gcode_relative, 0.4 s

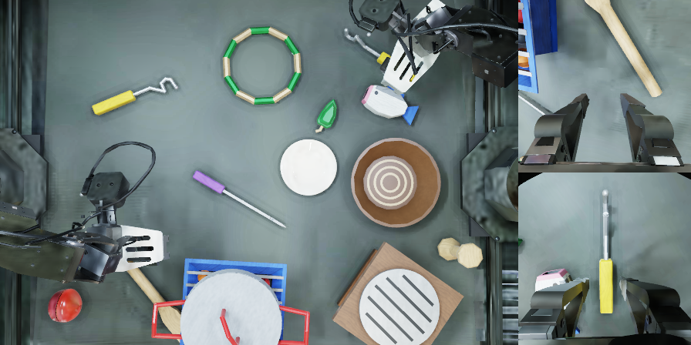R 219 -248 32, 9 13 -99, 83 -56 0, 37. L -107 182 66, -4 -21 -98, -7 98 -20, 40. Camera -2 -3 844, 3 -1 -100, 0 -100 1

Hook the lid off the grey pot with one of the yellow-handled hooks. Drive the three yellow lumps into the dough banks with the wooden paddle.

T1 G91 G1 X0.4 Y0.0 Z0.0 A0.0 B0.0 C0.0 S35.7
T2 G91 G1 X-31.7 Y7.7 Z-8.7 A3.9 B8.0 C13.9 S39.8
